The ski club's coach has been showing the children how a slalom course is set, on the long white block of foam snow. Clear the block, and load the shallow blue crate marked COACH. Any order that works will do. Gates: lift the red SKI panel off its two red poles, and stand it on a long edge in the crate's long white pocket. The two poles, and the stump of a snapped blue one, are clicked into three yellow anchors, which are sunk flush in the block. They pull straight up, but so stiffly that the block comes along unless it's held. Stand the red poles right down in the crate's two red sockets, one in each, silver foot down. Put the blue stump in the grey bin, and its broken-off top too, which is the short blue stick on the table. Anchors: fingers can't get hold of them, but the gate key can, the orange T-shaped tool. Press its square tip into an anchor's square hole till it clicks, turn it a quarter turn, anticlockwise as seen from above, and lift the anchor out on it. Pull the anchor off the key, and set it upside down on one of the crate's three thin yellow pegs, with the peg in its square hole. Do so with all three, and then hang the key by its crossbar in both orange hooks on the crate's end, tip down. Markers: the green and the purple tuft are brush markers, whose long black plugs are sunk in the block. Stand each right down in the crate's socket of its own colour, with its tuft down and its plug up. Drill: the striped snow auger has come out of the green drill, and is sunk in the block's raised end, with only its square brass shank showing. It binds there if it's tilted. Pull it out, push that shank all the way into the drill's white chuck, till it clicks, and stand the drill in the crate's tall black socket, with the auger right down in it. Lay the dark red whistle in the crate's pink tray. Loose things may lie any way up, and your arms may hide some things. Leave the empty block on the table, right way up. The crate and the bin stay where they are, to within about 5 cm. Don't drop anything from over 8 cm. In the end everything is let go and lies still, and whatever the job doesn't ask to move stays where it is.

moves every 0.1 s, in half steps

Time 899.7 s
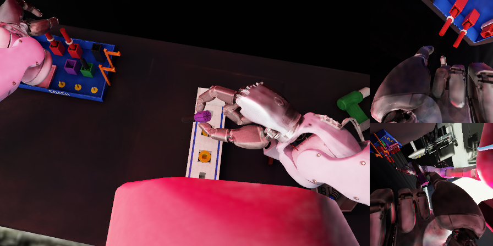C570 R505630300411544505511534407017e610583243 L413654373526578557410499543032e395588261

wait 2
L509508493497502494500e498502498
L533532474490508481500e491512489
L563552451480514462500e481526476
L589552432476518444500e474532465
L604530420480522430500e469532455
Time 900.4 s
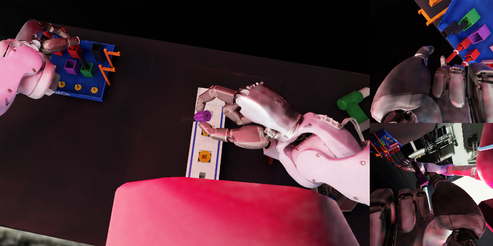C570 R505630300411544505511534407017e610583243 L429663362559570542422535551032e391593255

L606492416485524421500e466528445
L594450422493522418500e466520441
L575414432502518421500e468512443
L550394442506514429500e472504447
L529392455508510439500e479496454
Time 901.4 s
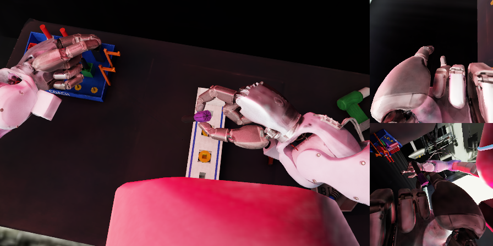C570 R505630300411544505511534407017e610583243 L452633341597494524489576564032e382597238

hold
hold
L517508490499504494500e502508504
L561528467494516479500e512528515
L610546436488530459500e525554527
L639550409482538442500e537578528
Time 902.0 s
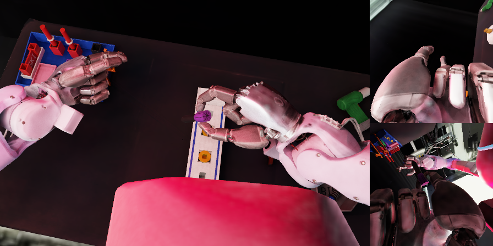C570 R505630300411544505511534407017e610583243 L468640331596474510516579559032e386605240

L643544388478536428500e549596521
L626530384475528418500e557604506
L599516391471520417500e559602492
L567506410472510425500e556590480
L539504435477502440500e548568477
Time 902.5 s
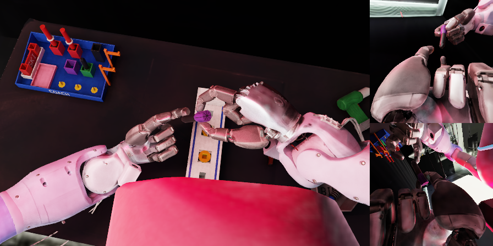C570 R505630300411544505511534407017e610583243 L494645304557418507575556535032e399628240

L520504462486500463500e530542483
L508502485495500487500e511516493
hold
hold
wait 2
L502490500
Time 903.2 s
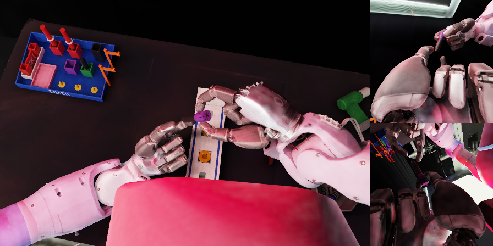C570 R505630300411544505511534407017e610583243 L496645301548413511581549533032e402632239

L506482501
L515466504
L525452505
L519466504500500500491
L508486503500500500491
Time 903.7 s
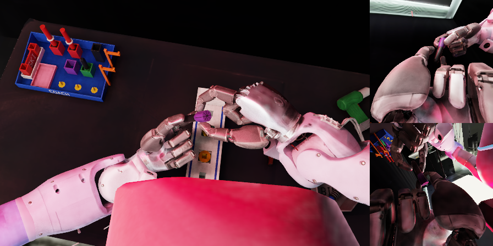C570 R505630300410544505511534407017e610583243 L500637302547413511581548533027e401631240

L502498502500500500472
L500500500500500500477
L500500500500500500490
L500500500500500500490
L500500500500500500490
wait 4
R500500500498500500518
R500500500498500500518
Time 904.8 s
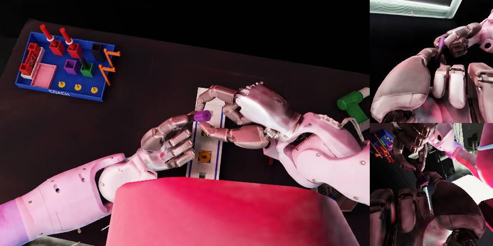C570 R505630300410544505511534406023e611583243 L500637302547413511581548533012e401631240

R500500500500500500515
hold
hold
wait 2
R519460494500500500506
R539420488500500500506
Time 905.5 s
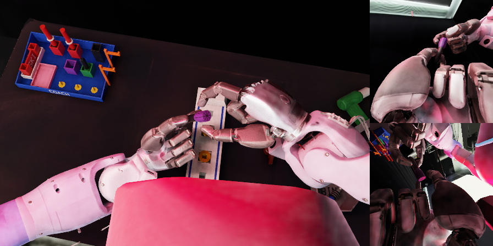C570 R508624299410544505512533406033e612581240 L500637302547413511581548533012e401631240

R528446495
R508486499
hold
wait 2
L502502500503502506491e496496502
L508510499512506521491e491482513
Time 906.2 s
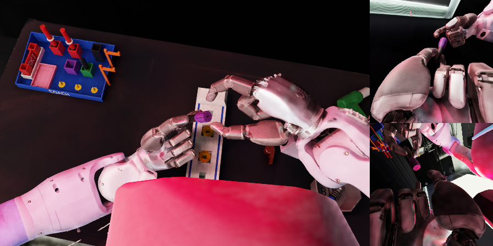C570 R510620298410544505511534407034e615579235 L500638302551414509580551533012e401629241

L510524501524512540491e485466526
L503540508532516557491e477450533
L484558522538514572491e471436533
L454572543543510584491e467426530
L417578569544502590491e466418522
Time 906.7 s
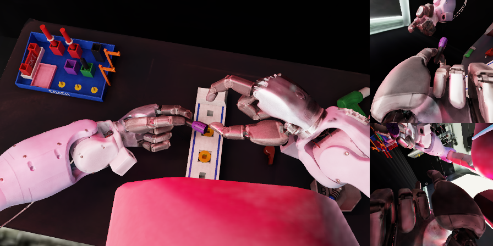C570 R510620298410544505511534407034e615579235 L495653308591465479541578548012e394615248

L377572592544494594491e465416512
L341556608544486592491e466418498
L313532617539478586491e468424487
L303508612535474579491e472434479
L309486595531472567491e475446475
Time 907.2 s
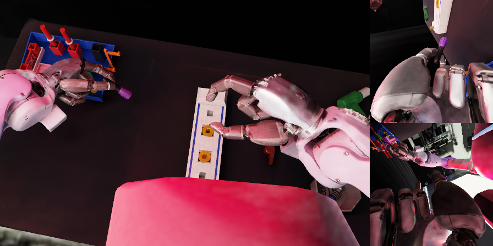C570 R510620298410544505511534406034e615579235 L450663336588548497470560574012e386596247

L331476574526472554491e479458474
L369474552518478536491e486472479
L424480526510488521491e493486487
L473492509505496508491e497494494
L496498502
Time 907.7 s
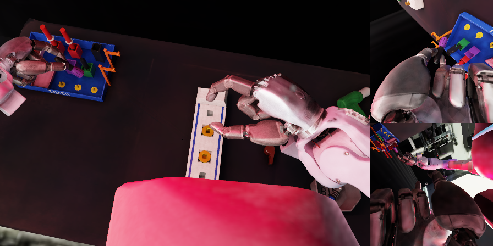C570 R510620298410544505511534406034e615579235 L426659345573567514448541575012e383590243

hold
hold
hold
L497518508499498510491e505502512
L483558530498498534491e523506542
L470584554500498558491e544508572
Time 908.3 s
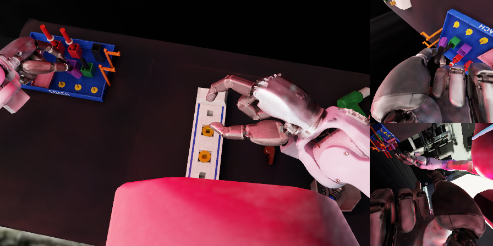C570 R510620298410544505511534406034e615579235 L423667350560579515440531574012e386590248

L464572572507500570491e557504582
L468538576515502567491e558500574
L482510556513502545491e541498548
L494500523506500517491e518498520
L498500504
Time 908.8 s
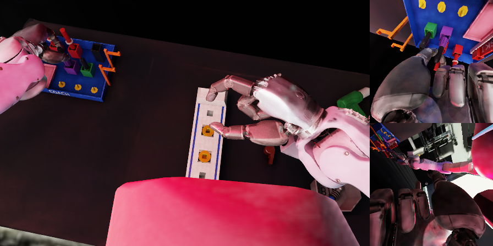C570 R510620298410544505511534406034e615579235 L417675362525594522434500575012e397591262

hold
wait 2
L500502500
L502506502500500498491
L502508502
L502506500
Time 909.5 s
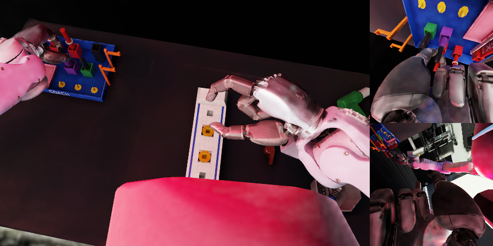C570 R510620298410544505511534406034e615579235 L417676363525594522434500575012e397591262

L502506500
L500508500
L500508500
L502508500
L502506500
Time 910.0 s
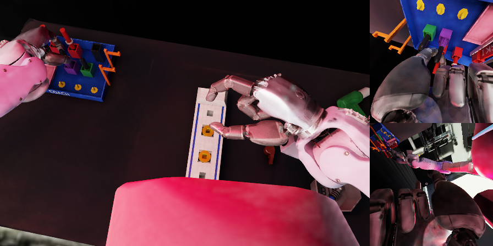C570 R510620298410544505511534406034e615579235 L417678362525594522434500575012e398592263

hold
hold
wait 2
L500512500
L500524500
L502530500
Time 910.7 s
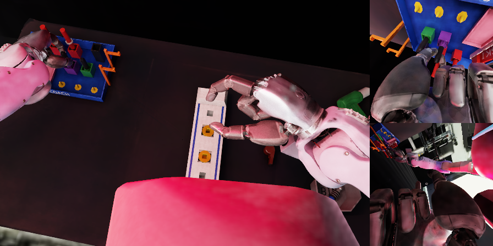C570 R510620298410544505511534406034e615579235 L417681363525594522434500575012e399594263

L502524500
L500514500
L500508500
L500504500502498500514
L500502500502498500511
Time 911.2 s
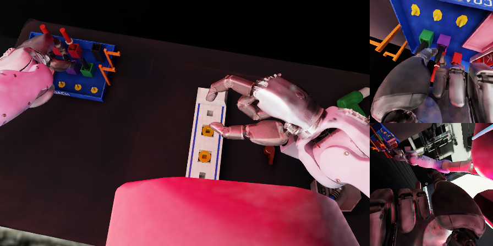C570 R510620298410544505511534406034e615579235 L418684363525594523434499575015e400595264

L500500500500500500508
hold
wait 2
L500468500
L500436500
L496438500
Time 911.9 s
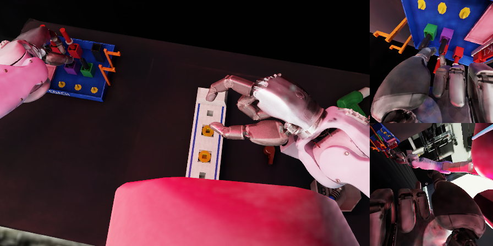C570 R510620298410544505511534406034e615579235 L418676363526594523434500575018e397591262

L496454500
L513452491500500500515
L528444483500500500515
L532442480500500500508e486460485
L532442480e489460487
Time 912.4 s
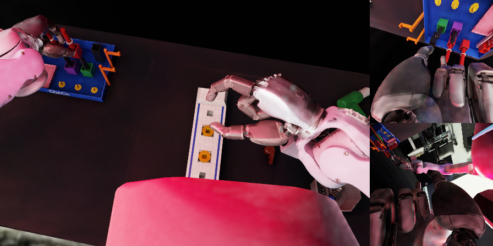C570 R510620298410544505511534406034e615579236 L424662359526594522434500575032e393584258

L517464490
L502490498
hold
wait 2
R494512499500496496500e495500509
R475542491500484486500e483506528
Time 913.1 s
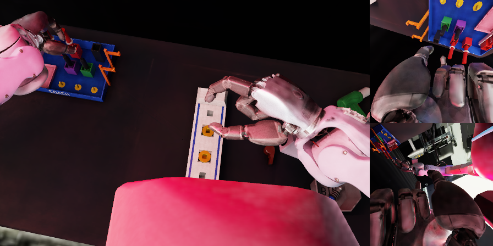C570 R509622298412547503515533407034e613580238 L425659358526594523434500575032e392582257

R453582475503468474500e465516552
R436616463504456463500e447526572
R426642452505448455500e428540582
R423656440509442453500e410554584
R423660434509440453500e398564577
